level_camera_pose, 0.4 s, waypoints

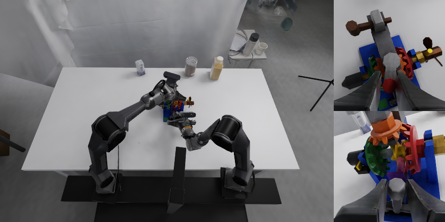R 71 856 507, -30 34 89, 93 33 18, 23. L 41 747 555, 20 82 54, 93 1 -36, 15. Camera 927, 1 85 52, 100 -2 0
R518714377470534589593533518023 L510687389520582554593501464015

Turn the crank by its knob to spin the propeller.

L510687389520582554593500464012
